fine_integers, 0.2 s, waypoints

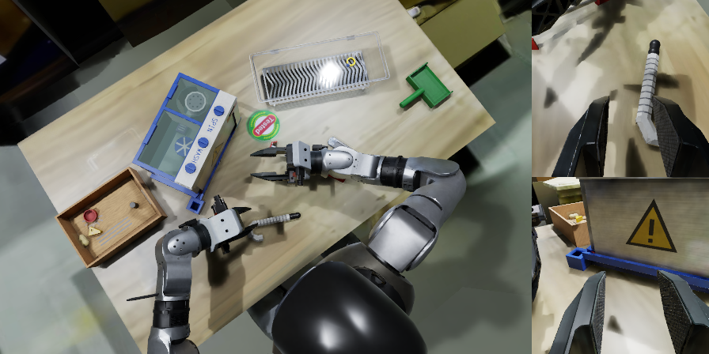R 259 -111 76, 75 66 -5, 66 -75 -3, 35. L 199 -24 54, -36 -75 -55, -90 44 -2, 29. Camera 149 -13 835, 10 -12 -99, -76 -65 0
25919,-11146,7584,-18544,-6671,-17419,3492,19866,-2426,5380,11742,-18995,6485,2870

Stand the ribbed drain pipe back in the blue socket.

26375,-11709,7742,-18443,-6679,-17697,3598,18829,-2792,4756,10993,-19436,5835,3000
